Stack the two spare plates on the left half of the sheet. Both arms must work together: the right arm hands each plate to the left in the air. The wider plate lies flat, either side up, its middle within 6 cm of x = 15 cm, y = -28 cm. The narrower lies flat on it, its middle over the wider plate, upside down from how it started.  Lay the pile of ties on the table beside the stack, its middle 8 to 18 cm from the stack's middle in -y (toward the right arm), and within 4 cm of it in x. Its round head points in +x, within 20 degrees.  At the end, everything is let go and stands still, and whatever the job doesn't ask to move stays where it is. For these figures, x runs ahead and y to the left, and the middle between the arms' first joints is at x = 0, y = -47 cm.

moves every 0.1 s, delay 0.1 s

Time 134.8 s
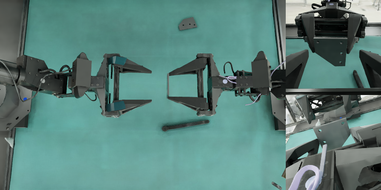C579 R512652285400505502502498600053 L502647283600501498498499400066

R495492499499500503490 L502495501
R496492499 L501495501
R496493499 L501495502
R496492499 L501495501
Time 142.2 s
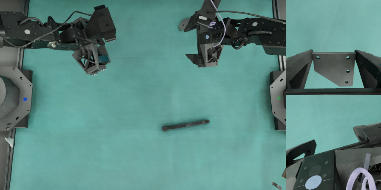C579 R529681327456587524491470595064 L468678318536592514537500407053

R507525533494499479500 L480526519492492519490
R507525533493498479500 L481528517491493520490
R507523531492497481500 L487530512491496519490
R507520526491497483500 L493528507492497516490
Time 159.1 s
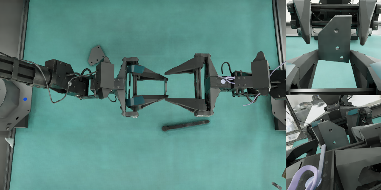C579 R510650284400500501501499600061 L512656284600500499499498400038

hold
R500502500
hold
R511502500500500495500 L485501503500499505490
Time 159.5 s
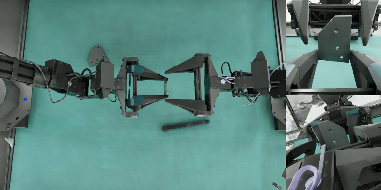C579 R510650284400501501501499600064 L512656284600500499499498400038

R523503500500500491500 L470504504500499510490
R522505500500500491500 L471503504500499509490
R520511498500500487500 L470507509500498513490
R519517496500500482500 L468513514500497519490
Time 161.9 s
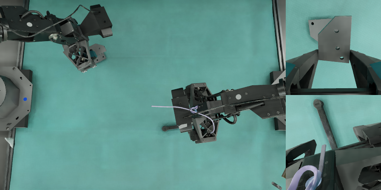C579 R527683267476597498487499599064 L455686319513599506543500410038

R502513493501499487500 L494525503493498514490
R501509496501499491500 L496518502496499509490
R501507496500500492500 L496515503498499505490
R502507496501499493500 L497514502499499503490
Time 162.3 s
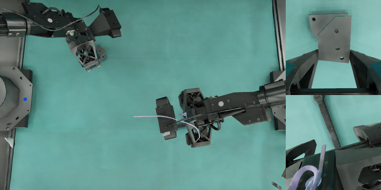C579 R528687266488599499486499599064 L454692319502600501544500410038

R502506496501499493500 L497514502
R502506496501499494500 L497513501
R501505496500499494500 L496513501
R501505497500499495500 L495513500
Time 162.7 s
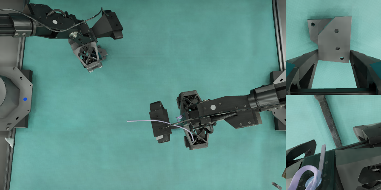C579 R528689265495600500485499599064 L455695320502600502544500410038

R502505498501499495500 L494513500
R502504498501499496500 L494511500
R501502498500499497500 L493509499499499502490
L492507499498498502490
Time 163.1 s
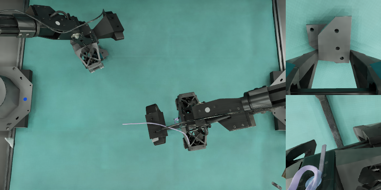C579 R528690264499600501484499599064 L456697320503600502544500410038

L492506500498498503490
R501502500 L492506499499499503490
L492506498499499503490
L495504499
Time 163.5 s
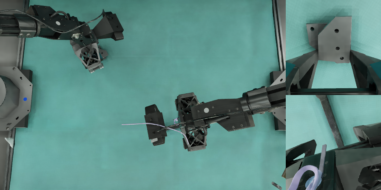C579 R528690264500600500484500599064 L455698320502600501544500410038

L497502500
L498501500
hold
hold
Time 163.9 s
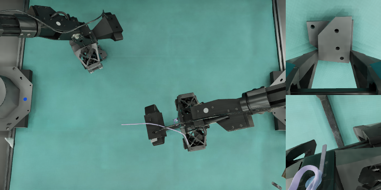C579 R528690264500600500484500599064 L454699320500600501545500411038

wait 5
R500515501 L500500500500500500529
R500530501 L500500500500500500529
R502531502500499500500 L500500500500500500524
R505520502 L500500500500500500505
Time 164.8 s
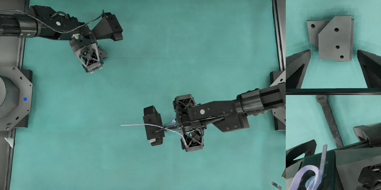C579 R527695263499600500483500599064 L454699320500600501545500411063

R505509502
R505504502 L495486501500499500500
R504503502 L491472503500497500500
R505504501 L490462505500497499500
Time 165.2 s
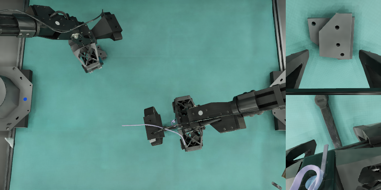C579 R527698263499600500483500598064 L452695320499600500546501411065

R504503502 L482467509500493499500
R505503502 L475472513501491498500
R503502502 L468476514501489499500
L465481514501487499500
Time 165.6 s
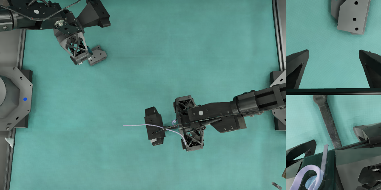C579 R528699264500600500483500598064 L445686323499600500554500416065

L464485514500486499500
L466488514500486499500
L466489513500485500500
L469490512500486500500
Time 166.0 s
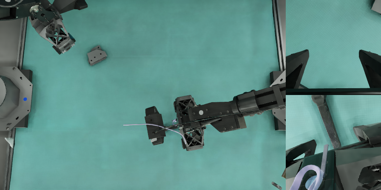C579 R529699264500600500483500599064 L431681329500600500570500428065

L472491510501488499500
L481494507501492499500
L485495506500493500500
L488496505500494500500
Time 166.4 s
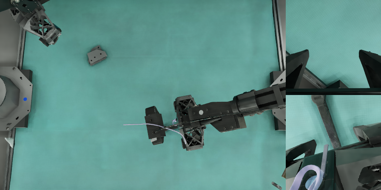C579 R529699264500600500483500599064 L422679332500600501578501438065

L487496505500494500500
L489496505500495500500
L491497504500495499500
L493497504501496499500
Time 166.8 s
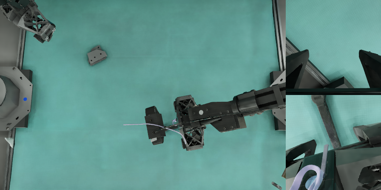C579 R529699264500600500483500599064 L418678333500600500583501444065

L493497504501497500500
L493498504500497500500
L493498503
L496498502
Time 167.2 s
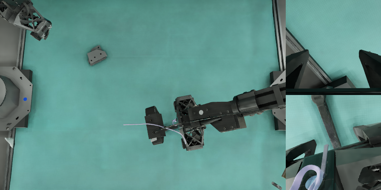C579 R529699264500600500483500599064 L415677334500600500585501448065

L499498502
hold
hold
R500499500500500500460
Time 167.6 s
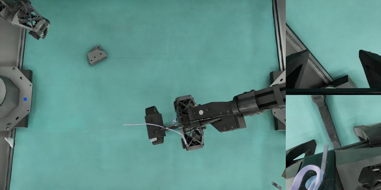C579 R529699264500600500483500599064 L415677334500600500585501448065

R500499500500500500460
R500499500500500500460
R499499499500500500468
R500499499500500500480
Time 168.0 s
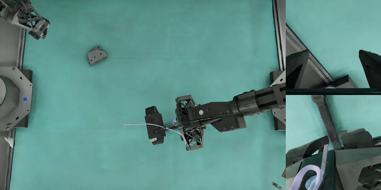C579 R529699264501600500483500599008 L415677334500600500585501447065

R499499500500500500492
R499499499500500500492
R498499500500500500492
R498499499
hold
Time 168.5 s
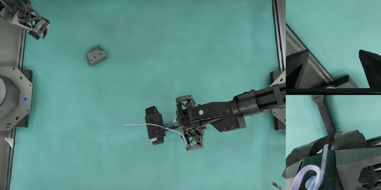C579 R529699264501600500483500599008 L415677334500600500585501447065

hold
R498499500
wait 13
R499483502500505500492
R497464503500511500492
R492459510500517501492
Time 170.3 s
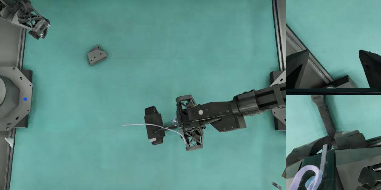C579 R529697264502600501486500599008 L415677335500600501585500447065

R487463518500521502492
R484474524500522501492
R482481526500522502492
R482487528500522501492
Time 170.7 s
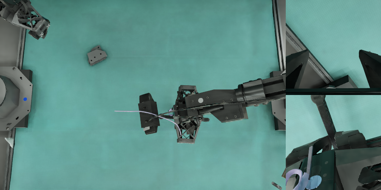C579 R525687270502600500511499599008 L415677335500600501585500447065

R481492528500522501492
R482497529500522500492
R482499528500522500492
R482499529501522500492
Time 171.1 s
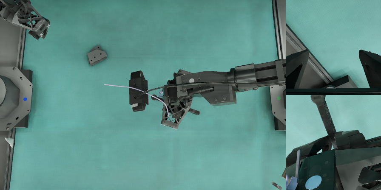C579 R519684279501600500537500593008 L415677335500600501585500447065

R481499529500522500492
R481499530500522500492
R481499530500522500492
R481499531500522500492
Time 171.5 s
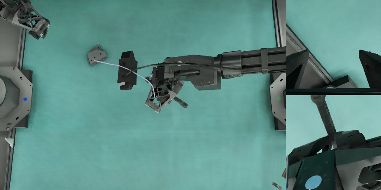C579 R513684289501600500561499579008 L415677335500600501585500447065

R481499531500522500492
R481498531500522501492
R480497532501523501492
R480497532500523500492
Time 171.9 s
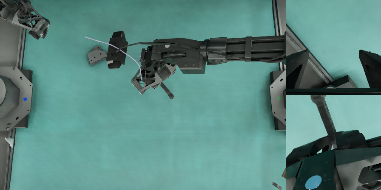C579 R506684299501600500580499560008 L415677335500600501585500447065

R479497532500522500492
R480498533500522500492
R479498534501522501492
R480503533501522501492
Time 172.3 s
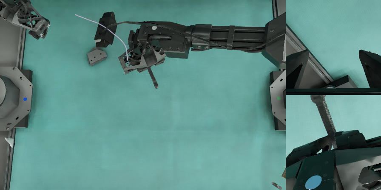C579 R499685310502600500594498535008 L415677335500600501585500447065

R480505533501521501492
R488502522500514501492
R492508514500512501492
R494513509500512501492
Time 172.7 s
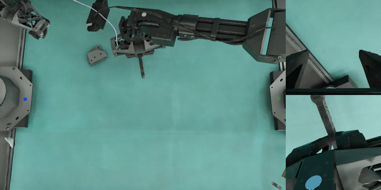C579 R494688320502600500599498512008 L415677335500600501585500447065

R495516507500511501492
R495513507501509502492
R496505506501506502492
R498503505501503501492
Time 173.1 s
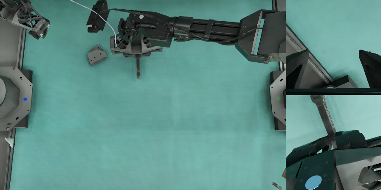C579 R493694321501600500600499501008 L415677335500600501585500447065

R499503504
R499505502
R499505503
R501506502
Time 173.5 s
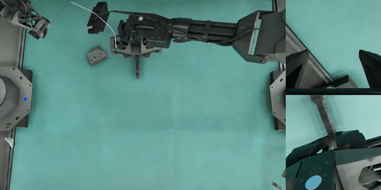C579 R492697321501600500600499501008 L415677335500600501585500447065

R501506502
R502504502
R503502502
R502500502
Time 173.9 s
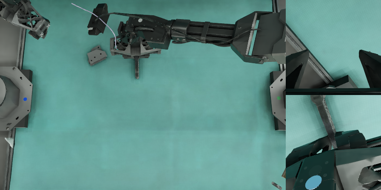C579 R492699321501600500600499501008 L415677335500600501585500447065

R503499501
R503499501
R502498502
R502498502
R502498502
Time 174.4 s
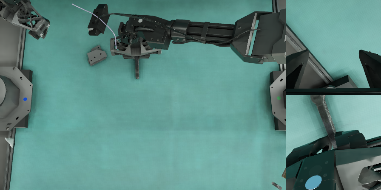C579 R492699321501600500600499501008 L415677335500600501585500447065

R502498501
R502499501
R501499501
R500498501
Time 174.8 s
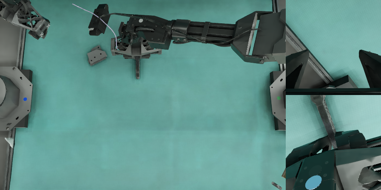C579 R492699321501600500600499500008 L415677335500600501585500447065

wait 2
R499498501
hold
R499498501
R499498501
R499499501
R498498500
hold
R499498501500501501540
R499498500500500501540
R498497499500500501540
R499496497500500500528
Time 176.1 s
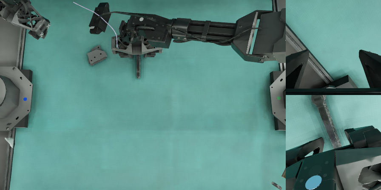C579 R493699322501600500600499500050 L415677335500600501585500447065

R499478497500499501515
R500461497500500501506
R510452498
R521453498
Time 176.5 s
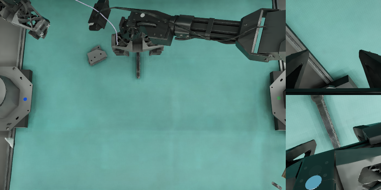C579 R494692322502600500600498500064 L415677335500600501585500447065

R532466498
R537481499
R535491500
R523498499
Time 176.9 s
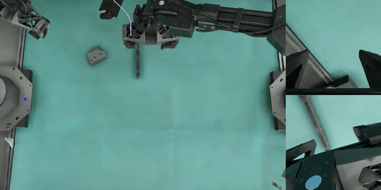C579 R505679322500600501600500499064 L415677335500600501585500447065

R518500498
R517501498
R517499498
R515500499
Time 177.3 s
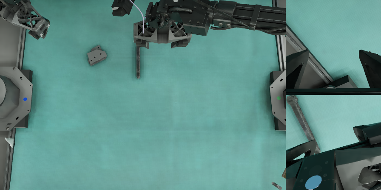C579 R510677322500600501600500499064 L415677335500600501585500447065

R513502500
R510502498
R509502498
R509502499
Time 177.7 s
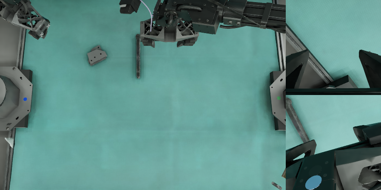C579 R515676322500600501600500499064 L415677335500600501585500447065

R510503499
R508504499
R505505498
R503506498
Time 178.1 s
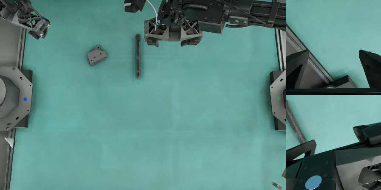C579 R517675322500600501600501499064 L415677335500600501585500447065

R501506498
R501506498
R501505498
R500504498
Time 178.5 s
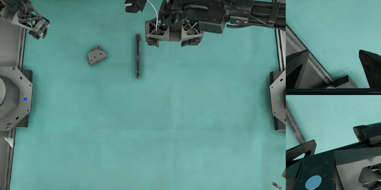C579 R517675322500600501600500499064 L415677335500600501585500447065

R501504499
R500504499
R501504500
R500504500
R500502500
hold
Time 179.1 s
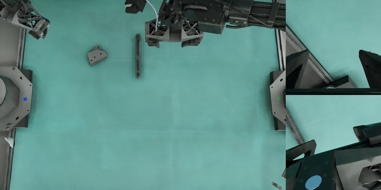C579 R517676322500600501600500499064 L415677335500600501585500447065

hold
hold
hold
hold
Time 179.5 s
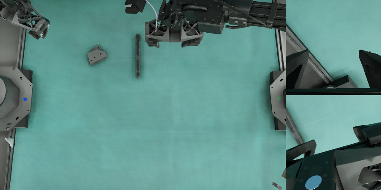C579 R517676322500600500600500499064 L415677335500600501585500447065

hold
hold
hold
hold
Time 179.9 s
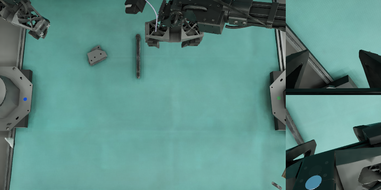C579 R517676321501600500600499499064 L415677335500600501585500447065

hold
hold
hold
hold
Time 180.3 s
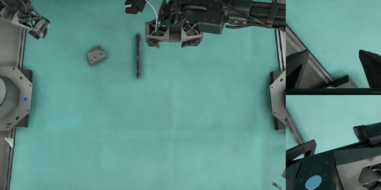C579 R517676321501600500600499499064 L415677335500600501585500447065

done
